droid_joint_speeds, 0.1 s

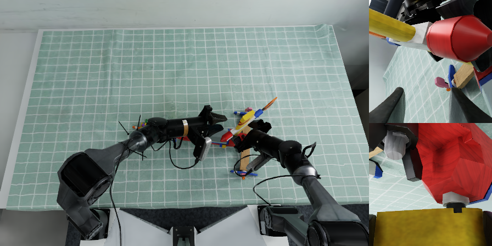R joints -1 74 -27 73 26 81, 287 -203 106, 57 42 -71, -59 81 0, 77. L joints -41 108 -64 66 -37 17, 296 -129 160, 23 -90 -36, -49 21 -85, 33. Camera 6 0 928, 36 -1 -93, -2 -100 0

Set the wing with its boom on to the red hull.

[0.00, 0.01, -0.03, -0.09, 0.04, 0.08, 0.10, 0.00, 0.00, 0.00, 0.00, 0.00, 0.00, 0.68]
